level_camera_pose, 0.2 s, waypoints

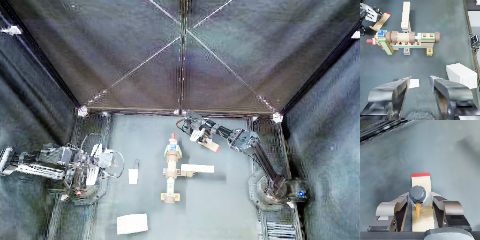R 180 1186 469, 54 79 -29, -53 6 -85, 34. L -241 914 229, 59 81 -1, -3 1 -100, 29. Camera 1246, 2 90 44, 100 -2 0
R545796367554579471447506415034 L440729307559581499497501400029

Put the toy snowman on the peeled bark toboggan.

R545799367554579471447505415000 L440729307559581499497501400030
